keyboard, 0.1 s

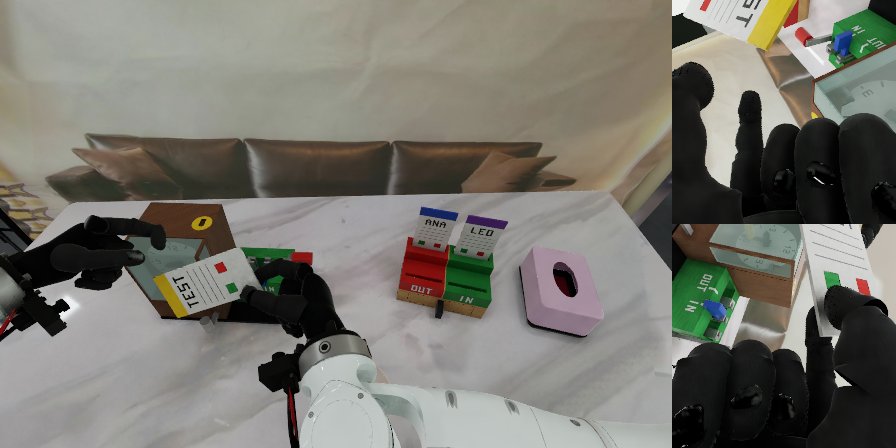R -119 358 257, -91 -32 27, -11 -43 -90, 1, tips 7 -153 175, 10 -156 167, -8 -135 90, 7 -131 85, 13 -128 73. L -255 331 286, 99 -8 -10, 12 42 90, 28, tips -26 139 182, -23 174 173, -19 137 89, -7 134 78, 6 123 69. Camera 617, -1 70 71, 100 1 0

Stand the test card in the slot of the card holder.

R> x1 L> d4 f6 s4 x2
